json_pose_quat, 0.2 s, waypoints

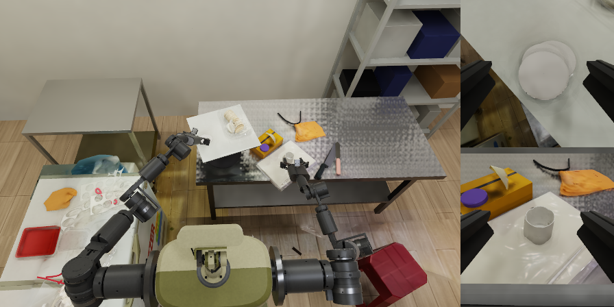R 686 -417 139, 87 -3 -49, -3 -100 0, 77. L 764 90 258, 61 -29 -74, -42 -91 1, 78. Camera -172 -39 1461, 57 -2 -82, -3 -100 0
{"right": {"position": [0.686, -0.417, 0.139], "rotation": [0.009, 0.863, -0.013, 0.506], "gripper": 0.077}, "left": {"position": [0.764, 0.090, 0.258], "rotation": [0.082, 0.911, -0.197, 0.354], "gripper": 0.078}}

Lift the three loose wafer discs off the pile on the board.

{"right": {"gripper": 0.078}, "left": {"position": [0.770, 0.086, 0.256], "rotation": [0.083, 0.903, -0.205, 0.369]}}
